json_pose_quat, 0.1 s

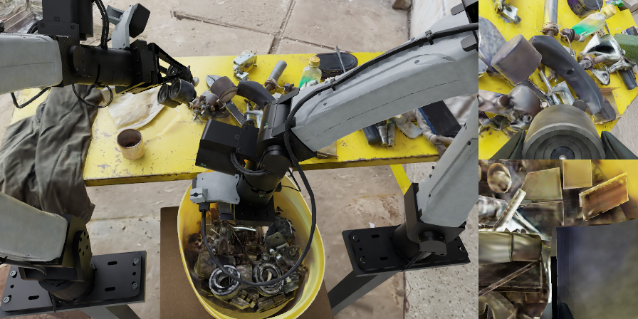R 89 2 3, 1 13 -99, 99 -10 0, 2. L 307 111 156, 37 -81 -45, -46 -59 67, 38. Camera -174 80 567, 56 -13 -82, -13 -99 6
{"right": {"position": [0.089, 0.002, 0.003], "rotation": [0.045, -0.740, -0.669, -0.047], "gripper": 0.002}, "left": {"position": [0.307, 0.111, 0.156], "rotation": [0.438, 0.844, -0.122, 0.285], "gripper": 0.038}}

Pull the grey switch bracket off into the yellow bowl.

{"right": {"rotation": [0.045, -0.740, -0.670, -0.047], "gripper": 0.000}, "left": {"gripper": 0.000}}
